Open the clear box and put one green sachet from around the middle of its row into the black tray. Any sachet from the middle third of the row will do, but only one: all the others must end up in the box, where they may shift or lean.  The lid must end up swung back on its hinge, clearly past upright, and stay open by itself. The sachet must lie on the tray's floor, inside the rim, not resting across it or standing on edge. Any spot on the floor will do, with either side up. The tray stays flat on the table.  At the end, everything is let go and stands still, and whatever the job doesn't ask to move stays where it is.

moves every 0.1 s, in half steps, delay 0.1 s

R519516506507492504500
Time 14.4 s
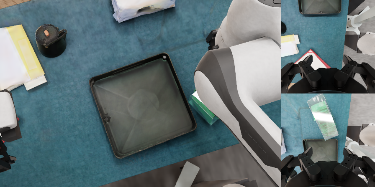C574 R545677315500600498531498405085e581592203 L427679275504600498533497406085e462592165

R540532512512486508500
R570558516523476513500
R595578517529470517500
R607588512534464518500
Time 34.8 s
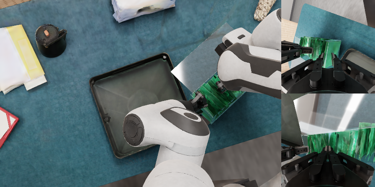C574 R560727322480597484581525554002e585586246 L545730308558575533454563438020e494598218

R469494472504500507499
R466484482507502510499
R465472490512502516499
R468460497515502519499
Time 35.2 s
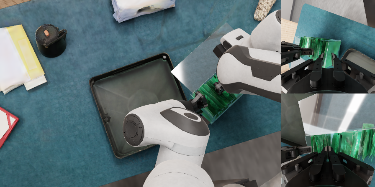C574 R558726321478596485580526554002e587586244 L545730308558575533454563438020e494598218

R488466511515504513514
R510474524515504506506
R527490529511504497514
R540500534509504492510
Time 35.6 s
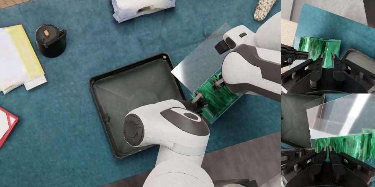C574 R556722323473596490579528554008e591587241 L545730308558575533454563438020e494598218

R541510524505502489507
R540520514502500486500
R530520504501498488500
R522516502503496490500
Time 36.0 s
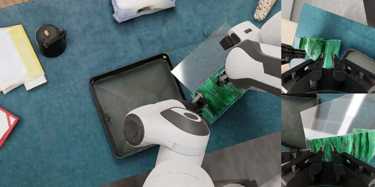C574 R560723326475596491581526552016e590586242 L545730308558575533454563438020e494598218

R516510503504496493500
R511504505504496495500
R509502505504498495500
R509502505506498495500
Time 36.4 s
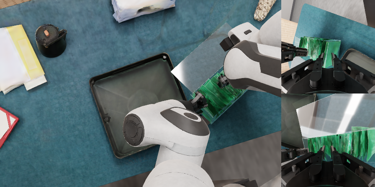C574 R561724325477597490582525552016e588586243 L545730308558575533454563438020e494598218

R507502504
R506502500
R503502497
R500502494
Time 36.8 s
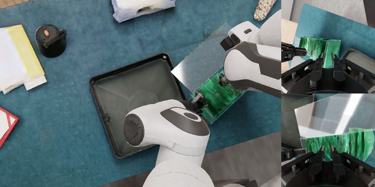C574 R563724327479597492581522554016e588586243 L545730308558575533454563438020e494598218

R497502495
R495500494
R497500497
hold
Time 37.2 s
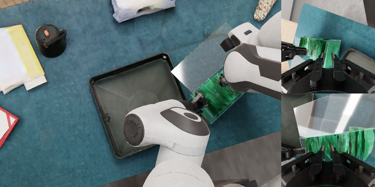C574 R563724326479598492582522554016e588586243 L545730308558575533454563438020e494598218

hold
hold
R503500511495498509484
R508500521493494517484
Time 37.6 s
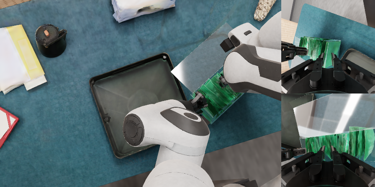C574 R563725326479597492582522553015e588586244 L545730308558575533454563438020e494598218

R512502531491492524487
R516504538488490526500
R520508533489490516500
R519512526491490504500
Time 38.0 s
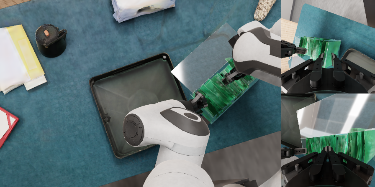C574 R564725328467594489578534553002e586586248 L545730308558575533454563438020e494598218

R516514517491490495500
R512514510492492493499
R508508509493494496499
R505502510496494499499
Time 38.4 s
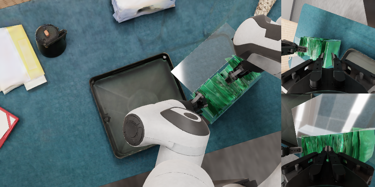C574 R567728329468594485577535553002e578586254 L545730308558575533454563438020e494598218

R501496513
R497494512
R494492513
R495492511
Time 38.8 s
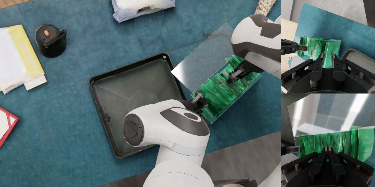C574 R568729329470594484578534553002e575586255 L545730308558575533454563438020e494598218

R497494512
R498496508
hold
hold
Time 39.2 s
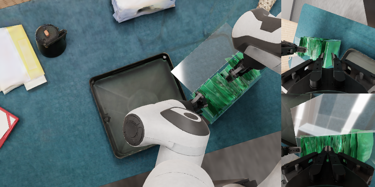C574 R567728330469593483576536555002e573586256 L545730308558575533454563438020e494598218

hold
hold
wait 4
R505508497499502498499
R512514495495502494499
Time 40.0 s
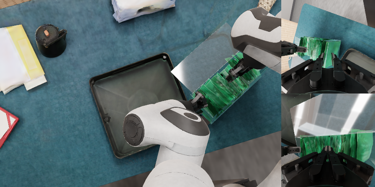C574 R567728330469593483576535555002e572587257 L545730308558575533454563438020e494598218

R514522494495500494499
R517528492494500492499
R514526494496498493499
R512522495496498493499
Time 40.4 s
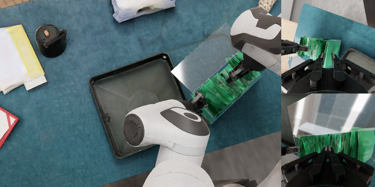C574 R568730329469593482577536553002e569587259 L545730308558575533454563438020e494598218

R507514496497498495499
R506510495
R498504493
R491504487
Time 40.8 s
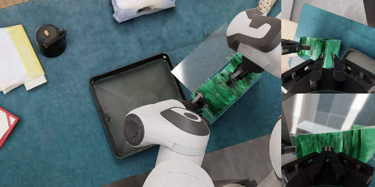C574 R568732328471594481577535553002e565588260 L545730308558575533454563438020e494598218

R487500482
R480496475
R475492472
R469488472
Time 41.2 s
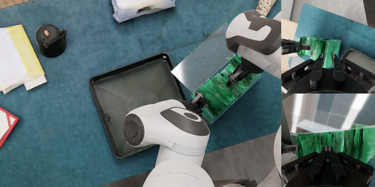C574 R568731327472594479577535554002e567587259 L545730308558575533454563438020e494598218

R467486472
R465486471503504503499
R463488470505504504499
R463488470505504504499
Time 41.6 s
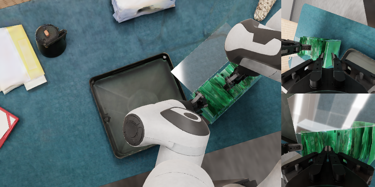C574 R565730324473594478577535554002e576586255 L545730308558575533454563438020e494598218

R465490471506504502499
R465494471
R465496469
R465498469
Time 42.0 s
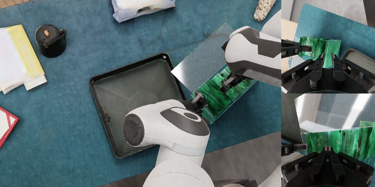C574 R562728322473594479577534554002e583586250 L545730308558575533454563438020e494598218

R471502471
R476504474
R479504477
R479504477
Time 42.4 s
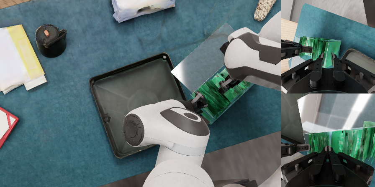C574 R561728321472594480577534554002e585586248 L545730308558575533454563438020e494598218

R479504477
R479504477
R479504477
R479504477
R476504474497502503499
R472504469496502507499
R468506466493502510499
R463506462492502514499
R463506462492500514499
R463506462491498510499
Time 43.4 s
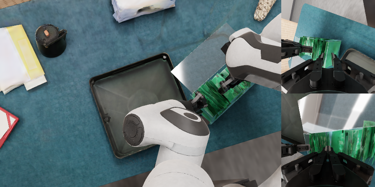C574 R561728321470593481577536553002e586586248 L545730308558575533454563438020e494598218

R463504462491498508499
R463506462491498508499
R465506463491498508499
R465506463492498506499
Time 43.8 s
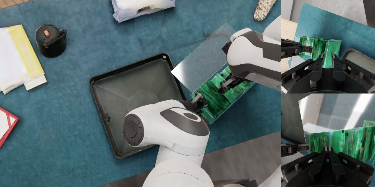C574 R561728321469593480577537552002e586586248 L545730308558575533454563438020e493598218

R465504463492498506499
R465504463492498506499
R470506468493498504499
R475508472496498501499
R479508477496498499499
R484510483499498498499
R489510487500498494499
R495512490500498492499
R496512493500498492499
R499512496500498492499
R502514499500498494499
R506514502500498494499
R507514504500498494499
R509514505500498494499
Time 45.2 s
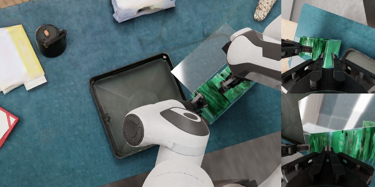C574 R561728321469593480577537553002e585586249 L545730308558575533454563438020e493598218

R510514503500498494499
R508514500500498494499
R506512500
R505512497
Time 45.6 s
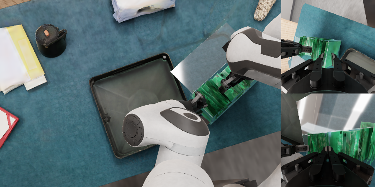C574 R562728322470593481577536553002e584586250 L545730308558575533454563438020e493598218

R505512497
R505510497
R503510497
R503510497
R506510495510506503499
R506508495520516510499
R506508495512532508499
